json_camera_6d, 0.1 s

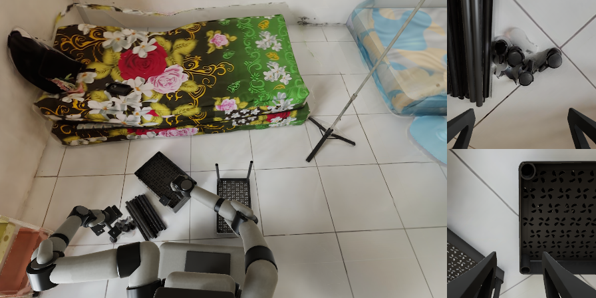R -219 225 1229, -3 48 87, -76 -57 30, 43. L -546 359 1162, -2 48 88, -68 63 -36, 89. Camera 1379, 2 -49 -87
{"right": {"position": [-0.219, 0.225, 1.229], "rotation": [-0.645, 0.661, -0.384, -0.764, -0.574, 0.295], "gripper": 0.043}, "left": {"position": [-0.546, 0.359, 1.162], "rotation": [0.729, 0.605, -0.320, -0.684, 0.634, -0.361], "gripper": 0.089}}

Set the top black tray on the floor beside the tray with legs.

{"right": {"position": [-0.217, 0.230, 1.247], "rotation": [-0.642, 0.665, -0.382, -0.767, -0.570, 0.295], "gripper": 0.043}, "left": {"position": [-0.546, 0.359, 1.162], "rotation": [0.729, 0.605, -0.320, -0.684, 0.633, -0.363], "gripper": 0.089}}
